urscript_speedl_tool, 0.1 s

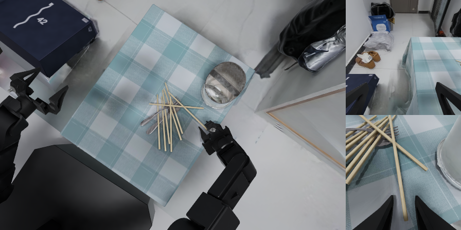R 115 923 40, -44 67 60, 81 0 59, 31. L -363 760 173, 51 37 78, 84 0 -55, 99. Camera 936, 0 100 9, 100 0 0

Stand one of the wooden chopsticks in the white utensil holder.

speedl(in_tool([0.000, 0.000, 0.000, 0.00, 0.05, -0.04]), a=5) # right
rq_move(191) # right
speedl(in_tool([0.000, 0.000, 0.000, 0.00, 0.00, 0.00]), a=5) # left
rq_move(2) # left
